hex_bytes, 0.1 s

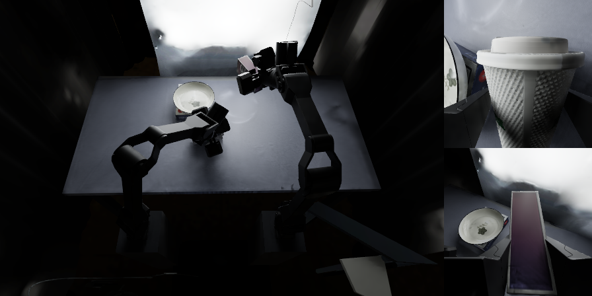R 117 617 641, -41 55 73, 87 0 49, 27. L -39 854 557, 3 84 54, 35 50 -79, 73. Camera 906, 2 87 49, 100 -2 0

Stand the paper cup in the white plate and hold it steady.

800800800800800800C3784976376E80D7ED7DB29E
